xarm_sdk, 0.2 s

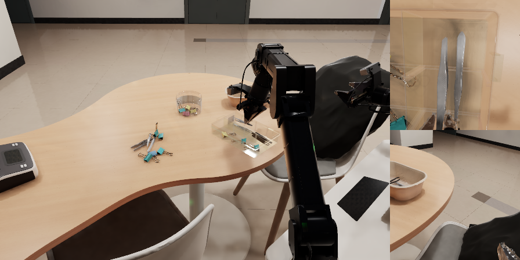R 248 -315 132, 99 -9 -13, -8 -99 6, 88. L 415 0 53, 22 12 -97, 0 -99 -12, 7. Camera -119 709 565, 63 -56 -53, -66 -75 0
right.set_servo_cartesian([248.1, -314.6, 132.0, 155.5, -81.7, 19.5])
right.set_gripper_position(850)
left.set_servo_cartesian([415.3, -0.1, 53.3, -173.0, -12.8, -1.4])
left.set_gripper_position(66)

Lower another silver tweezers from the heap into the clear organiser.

right.set_servo_cartesian([248.1, -314.6, 132.0, 155.6, -81.7, 19.3])
left.set_servo_cartesian([420.5, 3.1, 40.6, -171.5, -13.5, -1.1])
left.set_gripper_position(0)
